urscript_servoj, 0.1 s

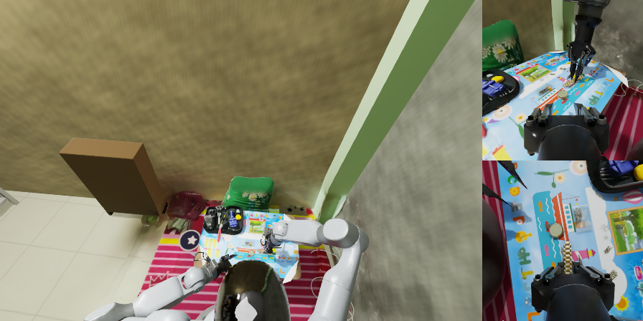R joints 53 70 -121 94 83 -23 -21, 459 -102 19, 2 21 -98, 99 -16 -1, 16. L joints 58 -31 14 -123 -42 22 -4, 385 44 66, 56 -63 -54, -75 -67 0, 43. Camera -43 26 1274, 70 4 -71, 9 -100 3
servoj([0.9175, 1.2181, -2.1190, 1.6397, 1.4480, -0.3986, -0.3654]) # right
rq_move(212) # right
servoj([1.0199, -0.5413, 0.2419, -2.1512, -0.7349, 0.3767, -0.0782]) # left
rq_move(143) # left

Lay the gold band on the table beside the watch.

servoj([0.9034, 1.2283, -2.1204, 1.6245, 1.4345, -0.3867, -0.3725]) # right
rq_move(255) # right
rq_move(141) # left
